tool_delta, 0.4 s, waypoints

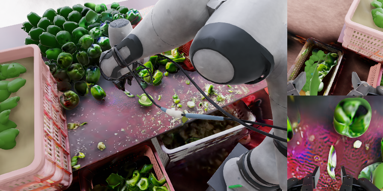R -82 725 561, 0 100 -1, 64 1 77, 46. L -465 383 -176, -34 88 34, 73 2 68, 89. Camera 1138, 1 82 57, 100 -1 0

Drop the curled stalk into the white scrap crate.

R497499518499499501499
